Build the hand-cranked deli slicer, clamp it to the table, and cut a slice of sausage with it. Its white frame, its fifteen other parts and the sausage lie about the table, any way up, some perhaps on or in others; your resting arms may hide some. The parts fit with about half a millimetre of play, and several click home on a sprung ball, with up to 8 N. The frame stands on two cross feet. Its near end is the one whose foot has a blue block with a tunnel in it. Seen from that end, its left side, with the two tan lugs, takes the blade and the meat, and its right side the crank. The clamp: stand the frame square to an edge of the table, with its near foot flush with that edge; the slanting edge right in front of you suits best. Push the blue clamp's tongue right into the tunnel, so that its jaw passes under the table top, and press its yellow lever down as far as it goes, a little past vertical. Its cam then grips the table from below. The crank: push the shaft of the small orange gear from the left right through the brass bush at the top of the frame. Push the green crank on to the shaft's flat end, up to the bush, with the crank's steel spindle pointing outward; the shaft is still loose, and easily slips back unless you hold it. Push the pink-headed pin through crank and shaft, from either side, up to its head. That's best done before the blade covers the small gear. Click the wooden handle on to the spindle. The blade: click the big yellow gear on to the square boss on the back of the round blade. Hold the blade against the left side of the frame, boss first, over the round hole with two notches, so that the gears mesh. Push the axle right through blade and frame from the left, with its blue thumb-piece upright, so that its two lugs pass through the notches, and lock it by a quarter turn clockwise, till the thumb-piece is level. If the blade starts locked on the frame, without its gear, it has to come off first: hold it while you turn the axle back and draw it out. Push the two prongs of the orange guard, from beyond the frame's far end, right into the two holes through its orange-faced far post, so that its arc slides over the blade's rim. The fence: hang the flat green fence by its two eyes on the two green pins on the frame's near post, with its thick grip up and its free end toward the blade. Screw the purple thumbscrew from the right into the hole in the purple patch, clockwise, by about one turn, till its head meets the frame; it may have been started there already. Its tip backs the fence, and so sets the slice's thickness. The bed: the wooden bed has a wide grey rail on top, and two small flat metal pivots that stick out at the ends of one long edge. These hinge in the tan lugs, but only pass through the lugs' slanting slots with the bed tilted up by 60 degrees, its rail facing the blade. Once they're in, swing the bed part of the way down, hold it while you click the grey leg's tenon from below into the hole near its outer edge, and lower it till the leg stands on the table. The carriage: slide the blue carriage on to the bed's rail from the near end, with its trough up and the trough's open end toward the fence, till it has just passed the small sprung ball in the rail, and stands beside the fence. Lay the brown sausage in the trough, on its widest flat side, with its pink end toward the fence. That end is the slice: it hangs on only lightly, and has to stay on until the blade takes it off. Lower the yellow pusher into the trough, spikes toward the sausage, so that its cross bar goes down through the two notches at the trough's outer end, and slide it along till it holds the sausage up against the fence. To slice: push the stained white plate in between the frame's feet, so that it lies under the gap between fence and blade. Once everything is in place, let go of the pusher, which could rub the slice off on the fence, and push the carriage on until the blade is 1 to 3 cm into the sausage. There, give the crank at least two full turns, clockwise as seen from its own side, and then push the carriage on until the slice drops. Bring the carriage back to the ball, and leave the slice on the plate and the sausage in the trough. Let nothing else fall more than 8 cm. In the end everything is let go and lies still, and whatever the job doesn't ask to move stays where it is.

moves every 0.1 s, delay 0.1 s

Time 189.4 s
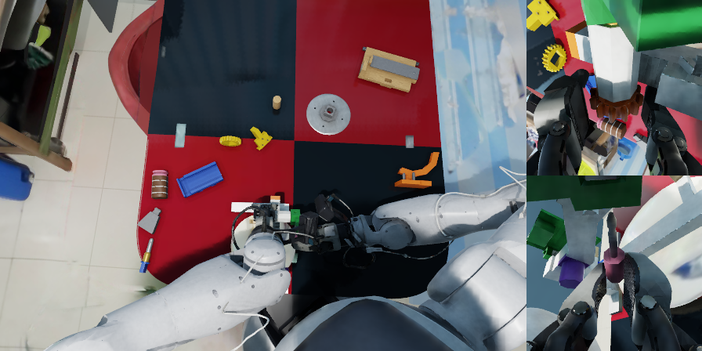C577 R519720256403516483502576564014e638654272 L502709274500587549497549413042e446606212

hold
R499499499
R499499499
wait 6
R499499502502501501490
R498499505504501501490
R499499505503500501490
R499497506
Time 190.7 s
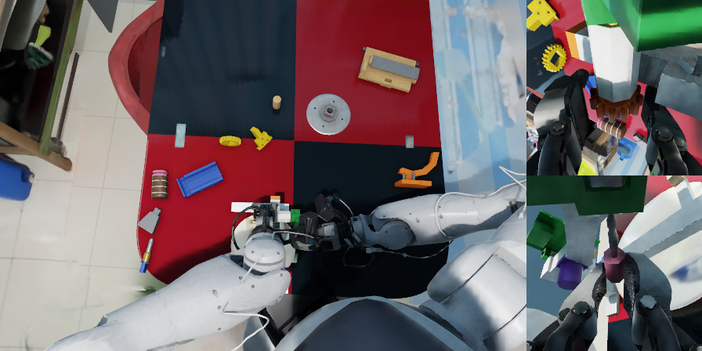C577 R519720256403516484501574567014e638654272 L502709274500587549497549413042e446606212

R500497507502501500490
R500498506
R500497504
R501497504
R501496506
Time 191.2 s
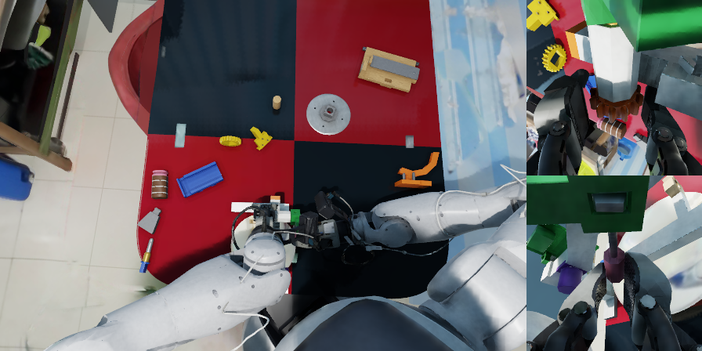C577 R519718258402515485501573568014e638653273 L502709274500587549497549413042e446606212

R501496506
R500496505
R500496505
R500495506
R500495507
